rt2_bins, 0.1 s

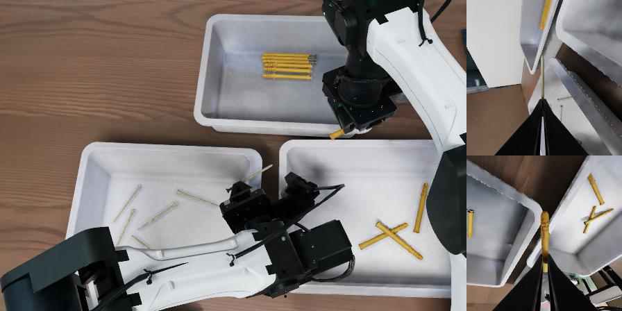R 347 -77 146, -15 7 -99, -86 -50 10, 7. L 237 90 135, 79 37 -49, -39 -31 -87, 3. Camera -5 10 873, 37 12 -92, 8 -99 -10

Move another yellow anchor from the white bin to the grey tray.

0 128 128 128 128 128 128 255 131 123 126 137 124 126 255
